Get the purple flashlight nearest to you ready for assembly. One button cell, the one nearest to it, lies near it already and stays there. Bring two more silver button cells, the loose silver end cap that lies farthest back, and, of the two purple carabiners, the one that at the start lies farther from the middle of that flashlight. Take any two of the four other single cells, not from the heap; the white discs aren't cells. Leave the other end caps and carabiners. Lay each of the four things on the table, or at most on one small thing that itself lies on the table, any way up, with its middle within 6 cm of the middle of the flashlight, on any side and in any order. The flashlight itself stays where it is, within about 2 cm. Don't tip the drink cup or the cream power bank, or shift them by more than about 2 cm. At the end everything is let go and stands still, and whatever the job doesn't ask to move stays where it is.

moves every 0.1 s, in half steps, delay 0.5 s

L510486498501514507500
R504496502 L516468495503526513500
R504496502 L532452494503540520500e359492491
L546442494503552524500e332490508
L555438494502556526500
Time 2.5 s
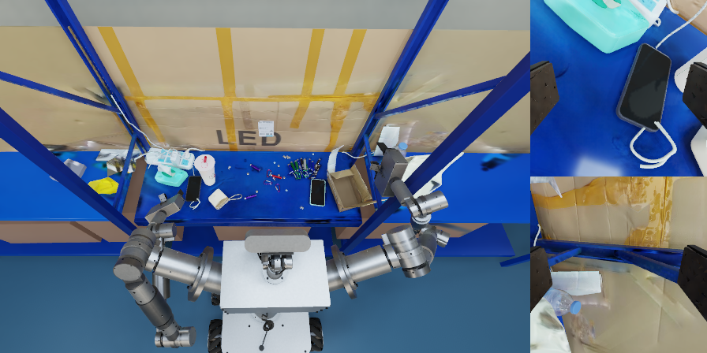C561 R614723403497538592502408538078e664770343 L402802393499562578587462531078e420780248

L564434499505554525500
L576428501505554525500
L585426501503554524500
L584426503505544521500
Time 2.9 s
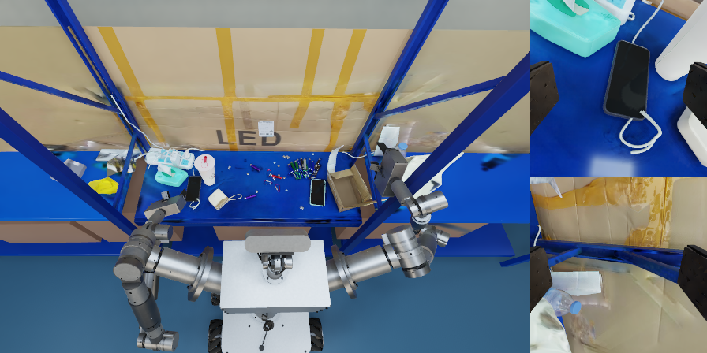C561 R614723403497538592502408538078e664770343 L409794391514562577596474504078e401780250

L580428503505536516500
L566440502504524509500
L555446503505516507500
L538462501504508505500
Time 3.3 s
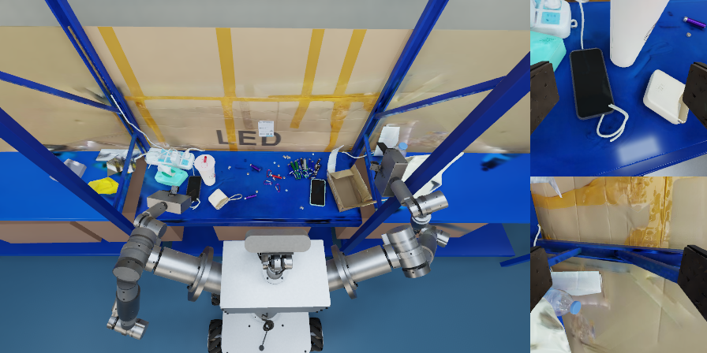C561 R614723403497538592502408538078e664770343 L425781391532566569593491466078e376782269

L526470502
L512484499
L504492500
L500496500
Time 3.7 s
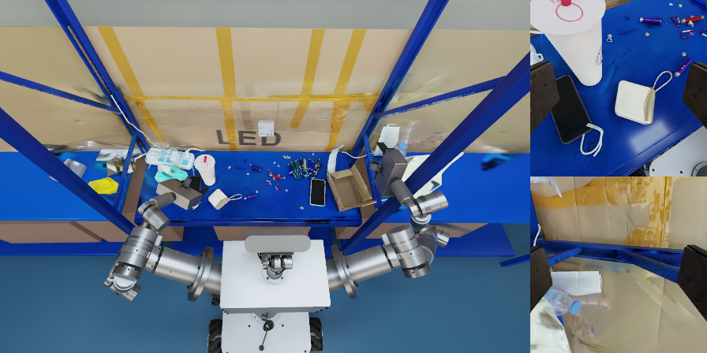C561 R614723403497538592502408538078e665770343 L439770391538568563586499449078e366785298

L498496499
L498496499
hold
hold
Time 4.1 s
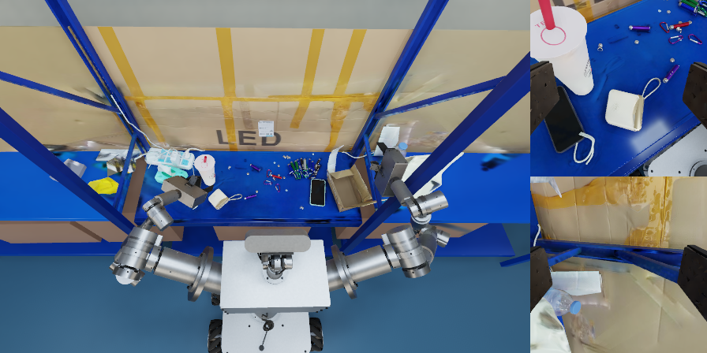C561 R614723403497538592502408538078e665770343 L443766391539567563585500448078e367785311

hold
L516500499495498502500
L534502499489496503500
L565502504485492508500
L587506506480488512500
L604510522480488512500
L610518532479488510500
L606528539481490511500
L601534545482490509500
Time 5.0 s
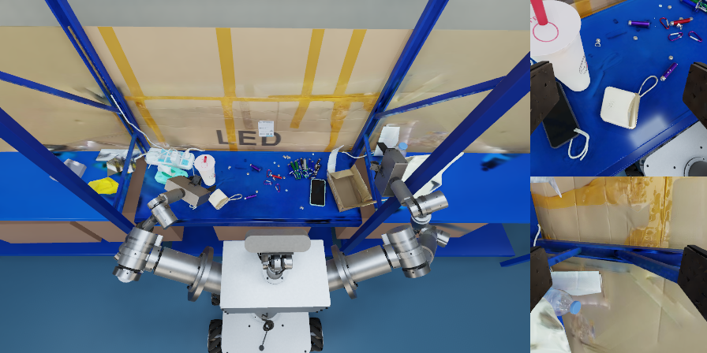C561 R614723403497538592502408538078e665770343 L449768390533574559588498453078e375784326

L592534545486492506500
L585532541490494506500
L570524534494496504500
L559518526
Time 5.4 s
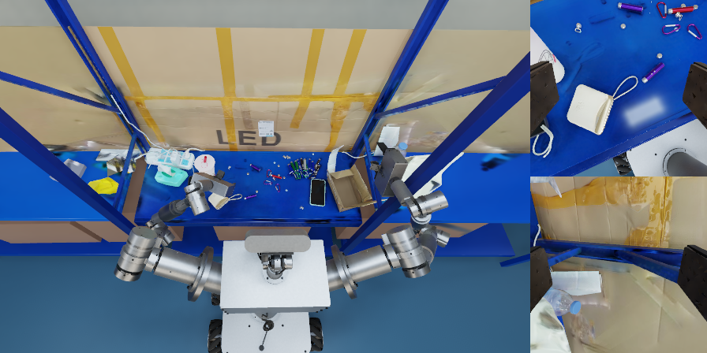C561 R614723403497538592502408538078e665770343 L470773397521585549592500462078e399780352

L543512517498498499500
L529508510
L516502504
L504500500
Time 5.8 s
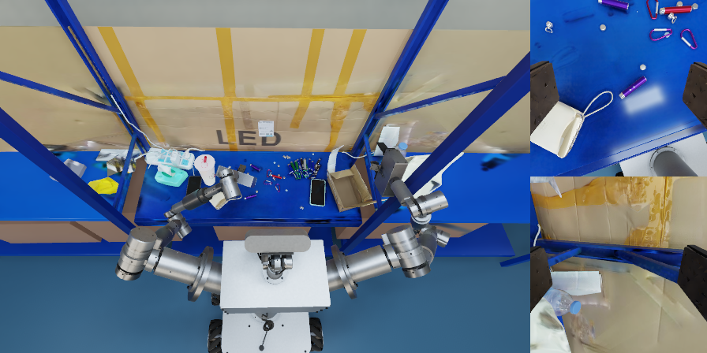C561 R614723403497538592502408538078e665770343 L487780405514590542594501466078e414777359

hold
hold
hold
L498512513499500502487
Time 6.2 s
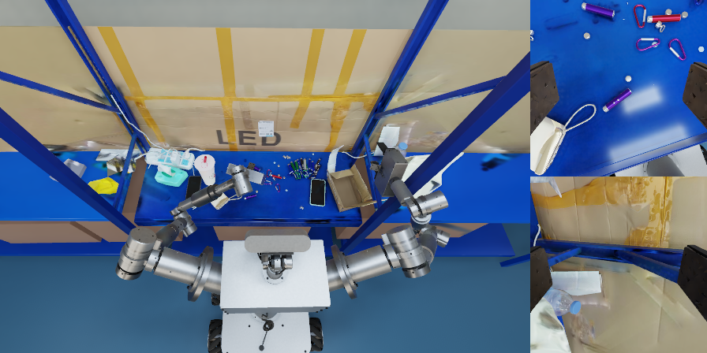C561 R614723403497538592502408538078e665770343 L494782407514590542595500467078e419776360

L495526527497500501487
L490548546489500503481
L485564564481500506485
L481574576472500510481
L482576583466500514485
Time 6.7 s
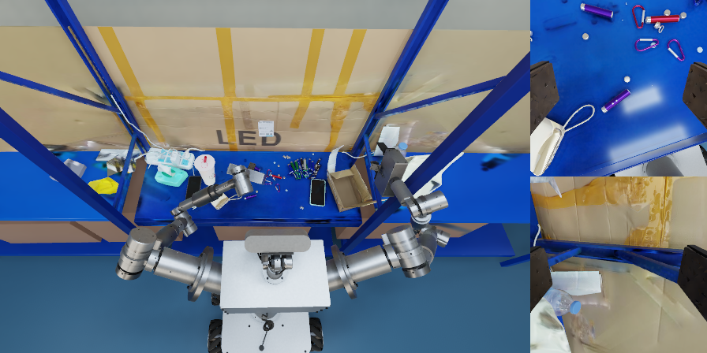C561 R614723403497538592502408538078e665770343 L494783408514590542594500467071e419775360

L485572578469498511481
L487568570476498508484
L491562552485500503491
L495554536495500502495
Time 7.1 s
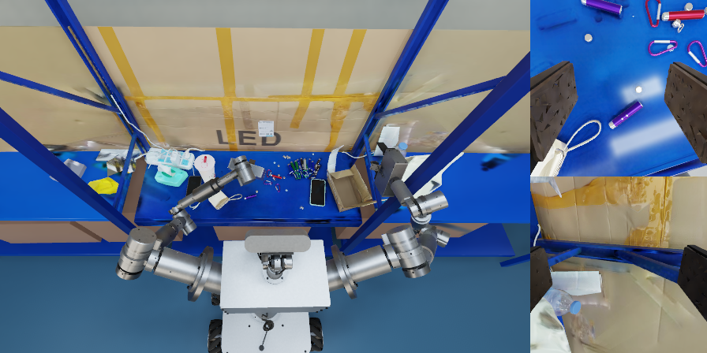C561 R614723403497538592502408538078e665770343 L491796420509595529594501467045e418773363

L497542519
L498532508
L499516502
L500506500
